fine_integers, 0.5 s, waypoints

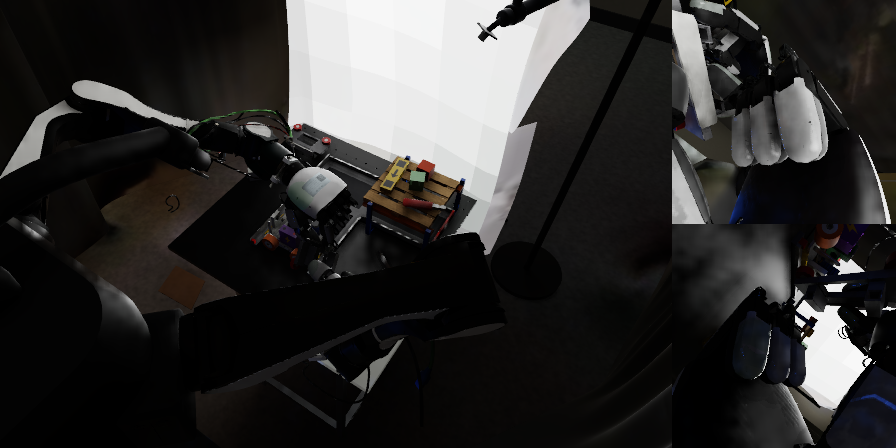R 304 -127 85, 63 76 16, -56 30 77, 83, tips 32 125 72, 35 16 80, 23 74 6, 39 72 -7, 54 70 -19. L 342 -80 101, -64 -23 -73, -6 -94 34, 13, tips 36 -93 72, 35 -53 74, 19 -74 13, 34 -73 -1, 49 -73 -14. Camera -164 -429 899, 55 34 -77, 53 -85 0
30423,-12673,8495,125,15866,14475,8277,3234,12463,7212,3457,1638,7968,2307,7431,582,3874,7237,-686,5419,7048,-1940,34222,-7986,10130,26593,-2497,-9494,1328,3632,-9314,7178,3540,-5315,7421,1935,-7364,1344,3401,-7322,-59,4856,-7294,-1430

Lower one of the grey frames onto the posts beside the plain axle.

30423,-12673,8495,125,15866,14475,8856,3243,12421,7215,3466,1679,7967,2308,7431,584,3876,7237,-683,5421,7048,-1938,35329,-4697,14949,27990,-2195,-6952,0,3632,-9323,7180,3540,-5312,7422,1934,-7364,1344,3401,-7322,-59,4848,-7294,-1439
